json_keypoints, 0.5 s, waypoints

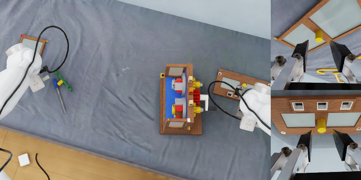R 636 -191 59, 50 -1 -87, 1 100 0, 33. L 526 599 63, 34 35 -87, -73 68 -1, 34. Camera 85 59 1417, 31 9 -95, 27 -96 0
{"right": {"points": [576.2, -190.7, 162.6, 635.9, -217.8, 58.7, 636.5, -164.9, 58.7]}, "left": {"points": [484.9, 557.2, 167.6, 505.8, 617.4, 62.5, 545.4, 580.8, 63.2]}}

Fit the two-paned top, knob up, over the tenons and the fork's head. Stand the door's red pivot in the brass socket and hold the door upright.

{"right": {"points": [576.2, -190.5, 162.7, 635.9, -217.9, 58.6, 636.5, -164.0, 58.7]}, "left": {"points": [486.7, 562.0, 166.1, 508.5, 622.1, 61.3, 546.8, 586.3, 61.8]}}
